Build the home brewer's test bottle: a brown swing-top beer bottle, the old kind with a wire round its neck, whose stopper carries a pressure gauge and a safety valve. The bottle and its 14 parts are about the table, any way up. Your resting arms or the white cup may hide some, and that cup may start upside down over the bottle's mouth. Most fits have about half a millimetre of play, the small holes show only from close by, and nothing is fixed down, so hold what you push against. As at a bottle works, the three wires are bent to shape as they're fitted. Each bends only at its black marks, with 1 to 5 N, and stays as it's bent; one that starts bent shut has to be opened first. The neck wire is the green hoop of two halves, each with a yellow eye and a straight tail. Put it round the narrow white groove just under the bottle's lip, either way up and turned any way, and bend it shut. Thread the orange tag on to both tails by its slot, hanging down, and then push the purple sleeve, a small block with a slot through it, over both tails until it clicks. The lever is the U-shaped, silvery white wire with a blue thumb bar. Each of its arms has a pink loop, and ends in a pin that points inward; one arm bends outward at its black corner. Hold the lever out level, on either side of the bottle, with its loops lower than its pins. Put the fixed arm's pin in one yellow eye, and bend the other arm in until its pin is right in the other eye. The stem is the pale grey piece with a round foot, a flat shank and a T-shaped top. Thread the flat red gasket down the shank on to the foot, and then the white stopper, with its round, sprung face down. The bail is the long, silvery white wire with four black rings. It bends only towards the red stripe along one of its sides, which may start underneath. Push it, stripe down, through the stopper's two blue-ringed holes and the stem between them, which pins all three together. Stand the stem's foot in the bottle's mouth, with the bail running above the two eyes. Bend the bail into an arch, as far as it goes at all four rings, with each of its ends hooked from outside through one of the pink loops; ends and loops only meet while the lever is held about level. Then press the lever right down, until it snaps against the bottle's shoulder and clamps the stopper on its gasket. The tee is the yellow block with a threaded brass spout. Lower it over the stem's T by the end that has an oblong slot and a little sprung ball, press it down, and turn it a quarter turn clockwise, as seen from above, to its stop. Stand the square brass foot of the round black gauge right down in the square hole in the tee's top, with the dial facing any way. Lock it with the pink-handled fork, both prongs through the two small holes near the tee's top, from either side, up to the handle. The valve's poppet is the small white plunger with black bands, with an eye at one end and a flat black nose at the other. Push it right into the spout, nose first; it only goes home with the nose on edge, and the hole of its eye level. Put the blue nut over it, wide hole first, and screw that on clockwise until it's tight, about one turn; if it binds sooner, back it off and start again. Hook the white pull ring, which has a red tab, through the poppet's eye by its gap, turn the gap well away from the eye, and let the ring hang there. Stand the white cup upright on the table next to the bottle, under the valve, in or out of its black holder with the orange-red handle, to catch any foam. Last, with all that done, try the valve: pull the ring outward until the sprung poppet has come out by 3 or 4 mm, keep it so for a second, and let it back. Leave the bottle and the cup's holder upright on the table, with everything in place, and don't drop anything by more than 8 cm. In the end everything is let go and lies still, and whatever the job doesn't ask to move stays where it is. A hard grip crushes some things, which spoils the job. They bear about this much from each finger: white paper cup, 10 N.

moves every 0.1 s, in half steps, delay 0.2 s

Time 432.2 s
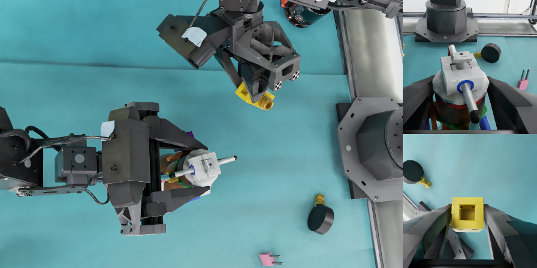C565 R574643301535579449451562562025 L557634274599510507507499400044

R446388420456430572490
R449378412453424577490
R459378411455424578490
R469382414458426576490
